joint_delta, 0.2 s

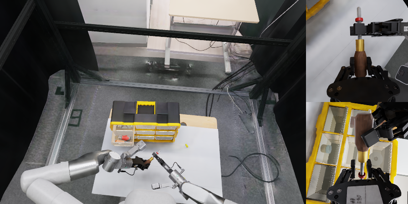R joints 19 52 -76 -112 -61 19 -15, 350 7 181, 65 76 -9, -6 18 98, 22. L joints -72 64 100 -128 -101 30 15, 303 54 182, 22 -63 -75, -65 -66 36, 24. Camera 56 15 1346, 48 3 -87, 10 -99 2

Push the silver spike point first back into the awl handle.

R507509508505515482495501 L500501501499501501499476
